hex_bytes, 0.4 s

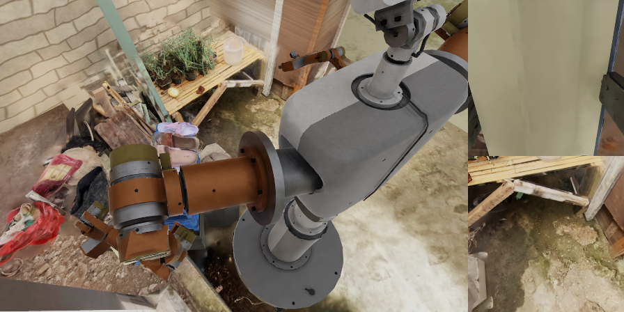R 279 926 1092, -38 68 63, 87 2 50, 84. L -496 1136 231, 1 100 1, 71 -1 70, 51. Base. Camera 1300, 0 86 50, 100 0 0

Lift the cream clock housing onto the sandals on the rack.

8008008008008008000097E796274E8008008006138008007FE
